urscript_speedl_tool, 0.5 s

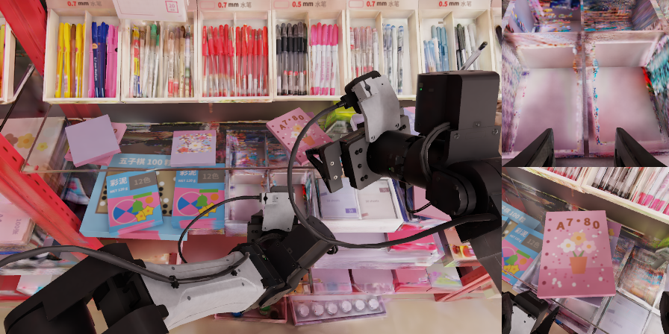R 137 394 325, -42 59 69, 85 0 52, 98. L 49 622 316, -1 53 85, 100 1 1, 40. Camera 712, 1 82 58, 100 -1 0

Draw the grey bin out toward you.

speedl(in_tool([0.000, 0.001, 0.001, 0.00, 0.00, 0.00]), a=5) # right
rq_move(0) # right
speedl(in_tool([0.000, 0.001, 0.001, 0.00, 0.00, -0.01]), a=5) # left
rq_move(150) # left
